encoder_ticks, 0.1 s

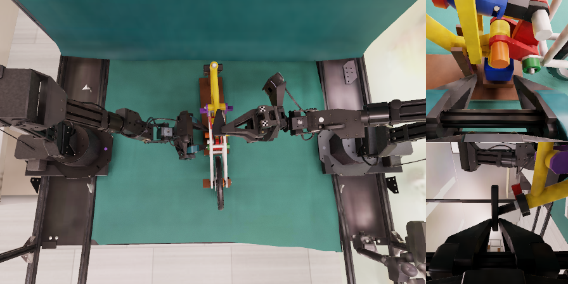R joints -5 -13 45 -19 -36 106, -14 -14 313, -12 99 3, 0 3 -100, 8. L joints 4 12 51 2 -33 -2, 31 33 60, 5 -86 -51, -100 -7 1, 51. Camera -150 25 793, 22 -2 -97, 0 -100 2
1992,1902,2559,1833,1643,3255,8,2098,2190,2627,2072,1673,2029,51

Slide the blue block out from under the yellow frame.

1992,1902,2559,1833,1643,3255,0,2092,2203,2614,2074,1669,2033,51
